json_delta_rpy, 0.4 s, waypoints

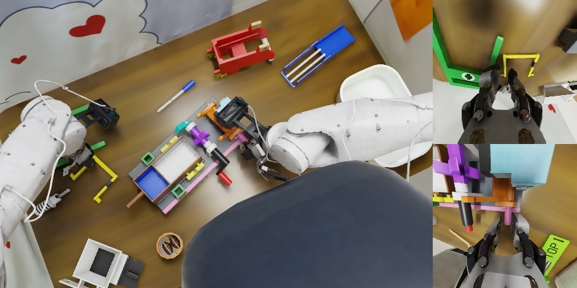R 344 -131 63, 34 25 -91, 38 -92 -11, 20. L 476 242 51, -3 8 -100, -92 -40 -1, 16. Camera 179 25 1030, 20 -9 -98, -42 -91 0

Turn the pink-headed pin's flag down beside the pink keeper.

{"right": {"position": {"x": 2.6, "y": -7.7, "z": -1.5}, "rotation": {"roll": 20.2, "pitch": 7.0, "yaw": 0.7}, "grip": 0.16}, "left": {"position": {"x": 0.3, "y": 0.1, "z": 0.1}}}
